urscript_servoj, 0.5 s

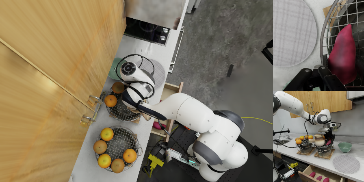R joints 6 10 -8 -113 -3 124 -7, 597 -28 375, 0 -7 -100, -13 99 -7, 47. Camera 353 220 1510, 18 -20 -96, -76 -65 0
servoj([0.1129, 0.1788, -0.1426, -1.9638, -0.0526, 2.1641, -0.1232])
rq_move(119)

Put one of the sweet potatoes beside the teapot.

servoj([0.1137, 0.1792, -0.1425, -1.9638, -0.0520, 2.1650, -0.1232])
rq_move(83)
